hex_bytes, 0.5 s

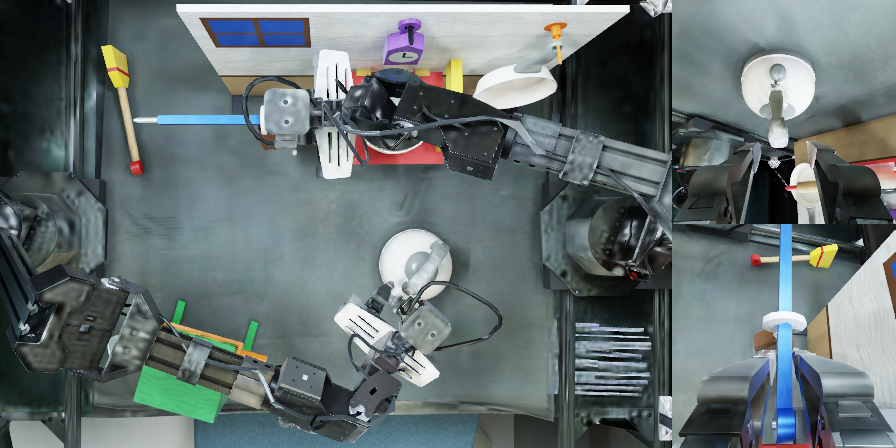R -50 671 156, -67 73 13, -2 -19 98, 13. L 119 725 -93, 41 73 54, -78 -2 63, 46. Camera 868, 2 100 2, 100 -2 0

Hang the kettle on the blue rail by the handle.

800800800800800800FFF8137F280B7FA8137F84A1
